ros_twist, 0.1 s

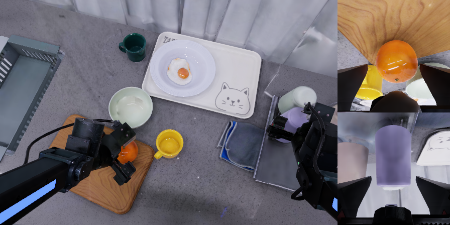R 480 -311 137, 74 -20 -65, 25 97 0, 84. L 357 162 79, 31 -28 -91, 65 76 -1, 84. Camera 232 15 778, 35 3 -93, 12 -99 1

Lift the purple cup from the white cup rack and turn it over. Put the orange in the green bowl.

right_twist: {linear: {x: 0.030, y: -0.007, z: -0.027}, angular: {x: 0.00, y: -0.02, z: -0.02}}
right_gripper: {position: 0.084}
left_twist: {linear: {x: 0.015, y: -0.009, z: -0.033}, angular: {x: 0.00, y: 0.00, z: 0.00}}
left_gripper: {position: 0.084}
